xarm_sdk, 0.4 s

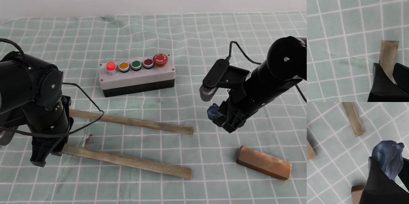R 325 -107 71, 18 30 -94, 81 -59 -3, 32. L 273 236 60, 2 17 -99, 98 -18 -1, 21. Camera 30 31 517, 60 2 -80, -2 -100 -3
right.set_servo_cartesian([325.4, -107.3, 70.8, -178.0, -20.4, 53.4])
right.set_gripper_position(273)
left.set_servo_cartesian([273.3, 236.2, 60.2, -179.2, -9.5, 79.4])
left.set_gripper_position(182)

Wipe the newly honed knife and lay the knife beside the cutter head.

right.set_servo_cartesian([297.5, -44.7, 79.5, -178.7, -21.9, 61.6])
right.set_gripper_position(223)
left.set_servo_cartesian([273.2, 236.4, 60.2, -179.1, -9.5, 79.5])
left.set_gripper_position(0)
